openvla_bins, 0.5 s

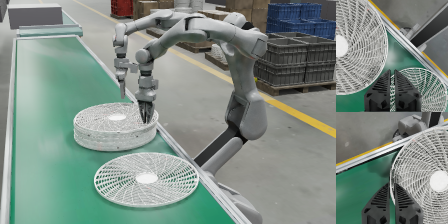R -273 -97 2339, 0 94 34, -4 34 -94, 15. L -108 45 1938, -1 94 34, 89 16 -42, 13. Camera 873, 0 -94 -34

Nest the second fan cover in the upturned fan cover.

128 128 128 128 128 128 33 118 125 139 128 166 142 27
